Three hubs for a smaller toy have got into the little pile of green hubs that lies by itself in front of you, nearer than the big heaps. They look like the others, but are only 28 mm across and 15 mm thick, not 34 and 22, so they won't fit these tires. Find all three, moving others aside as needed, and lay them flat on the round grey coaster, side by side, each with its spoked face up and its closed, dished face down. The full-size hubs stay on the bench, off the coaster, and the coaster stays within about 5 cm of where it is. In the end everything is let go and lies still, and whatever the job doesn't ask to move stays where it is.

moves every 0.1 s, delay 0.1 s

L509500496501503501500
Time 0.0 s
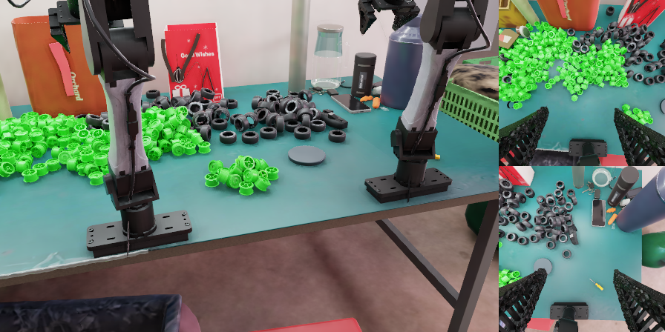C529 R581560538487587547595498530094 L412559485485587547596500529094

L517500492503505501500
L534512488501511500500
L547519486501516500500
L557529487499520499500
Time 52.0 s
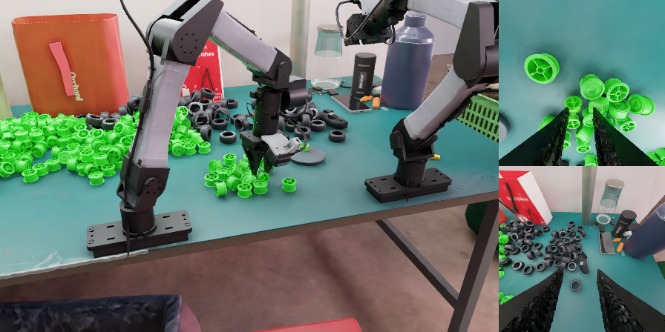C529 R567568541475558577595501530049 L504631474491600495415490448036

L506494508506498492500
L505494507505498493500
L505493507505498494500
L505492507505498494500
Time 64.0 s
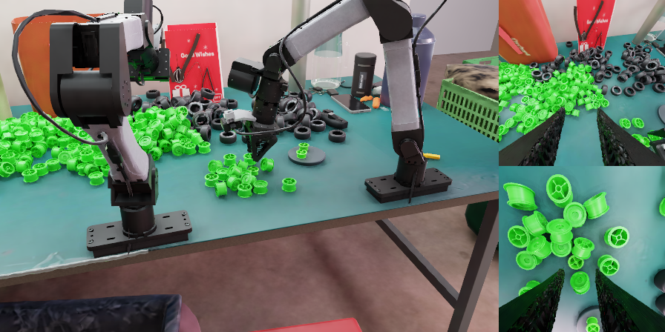C529 R500626489478597495475499597045 L440581503498560580600501502047

R505501498 L500496499
R504501499 L500498500
R503501500
hold
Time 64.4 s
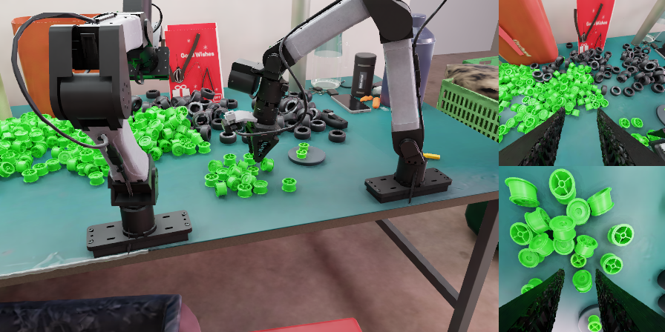C529 R501627488480598494475500597045 L440580502498560580600501502047

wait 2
R499503500
R498506500500500501500
R496514499
R495520498
R495525498
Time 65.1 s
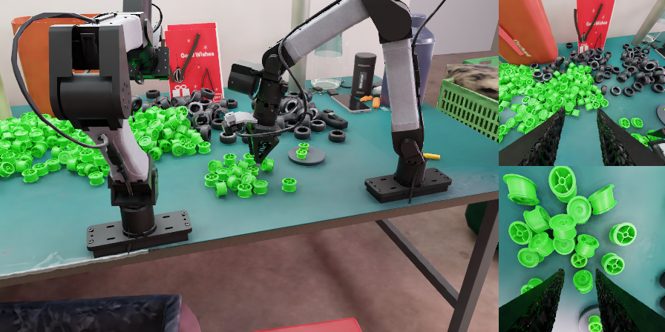C529 R501628488481598494475501597045 L440580502498560580600501502047

R496527498
R496522499
R496516500500501502500
R496510500
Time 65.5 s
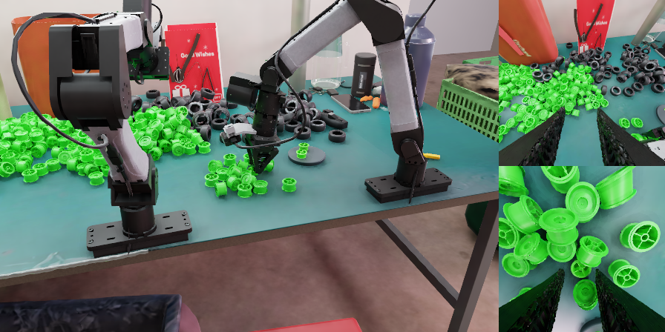C529 R502634487482598494474502596045 L440580502498560580600501502047

R496507500
R497506500
R498506500
R498506500
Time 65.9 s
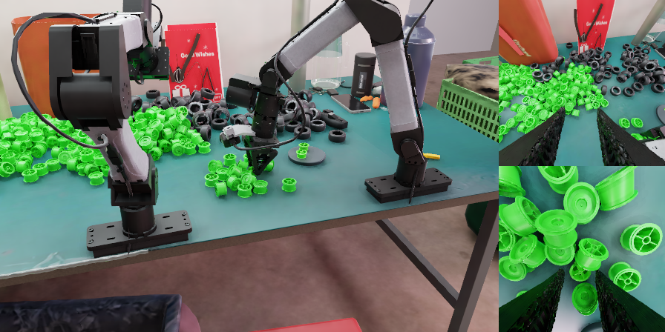C529 R501635487482598494474501596045 L440580502498560580600501502047

R499506500
R499505499
R500503499
hold
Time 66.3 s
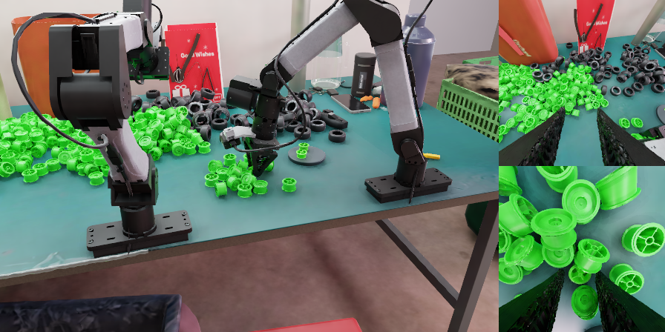C529 R501636487481598494474501597045 L440580502498560580600501502047

hold
hold
hold
R501500500500500500474
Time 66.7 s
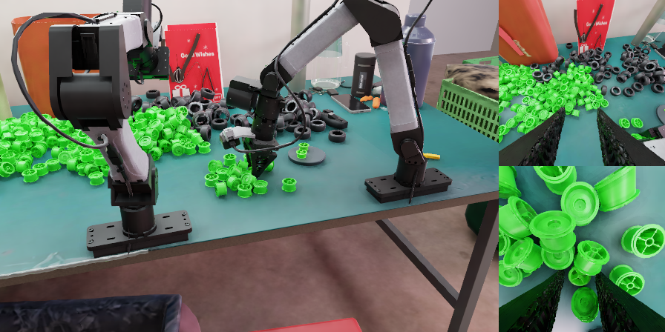C529 R500637487480598494475501597045 L440580502498559580600501502047

R500500500500500500475
R504488499500500500488
R506477499501500500494
R511464501501502500494
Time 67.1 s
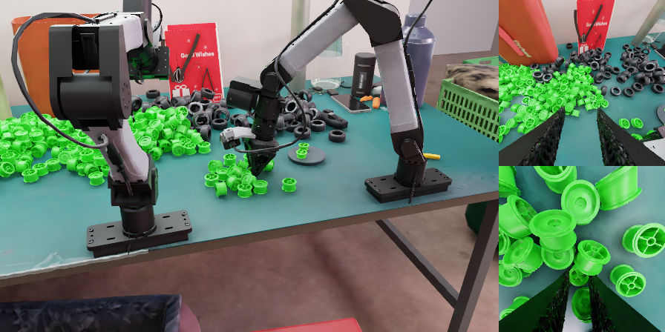C529 R501637487481598494475501597027 L440580502498559581600501502047

R513451504501503501494
R525450514502510503504
R536455524502516504500
R557468534502523503500
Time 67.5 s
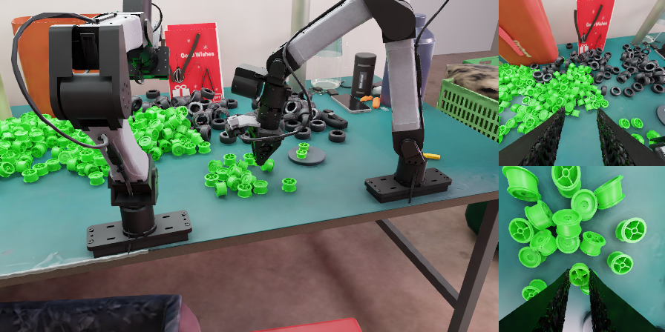C529 R504627487478597495478500598027 L440580502498559581600501502047

R575482538501526499500
R580489538500527498500
R577489537501527499500
R563496532501523499500
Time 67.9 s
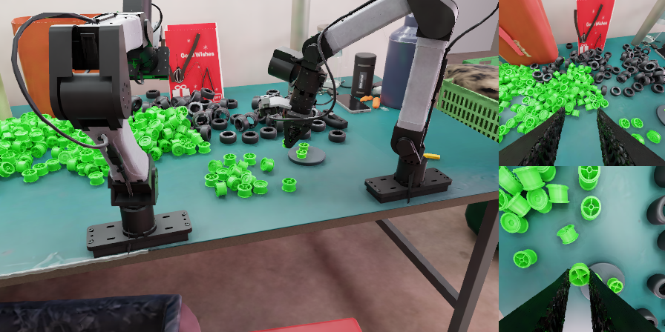C529 R525622498475597501505500600027 L440580502498559580600501502047

R551504525501518499500
R533510513499510497500
R522511504499505496500
R509503503
